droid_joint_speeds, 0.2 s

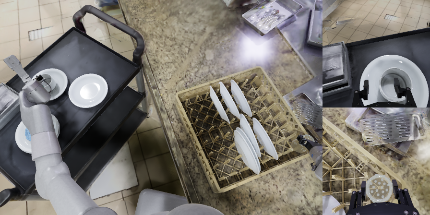R joints 27 83 -29 -105 114 40 -47, 493 -474 162, 62 -23 -75, -27 -96 7, 50. L joints -48 54 12 -45 -66 41 36, 505 792 170, 44 67 -60, 84 -54 1, 50. Camera 121 80 1026, 41 9 -91, 22 -98 0

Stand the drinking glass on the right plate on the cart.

[0.09, 0.03, 0.07, -0.02, 0.14, 0.13, -0.09, 0.87, 0.00, 0.00, 0.00, 0.00, 0.00, 0.00, 0.00, 0.29]
